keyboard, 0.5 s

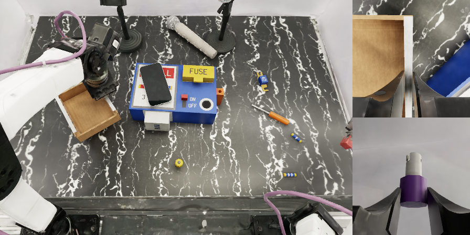R 431 376 256, -18 -15 97, 6 -99 -14, 36. L -213 617 365, -27 89 38, 83 2 56, 10. Camera 717, 0 91 42, 100 0 0

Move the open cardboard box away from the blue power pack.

R> x36 L> a8 f55 s4 k2 q2 j1 x10
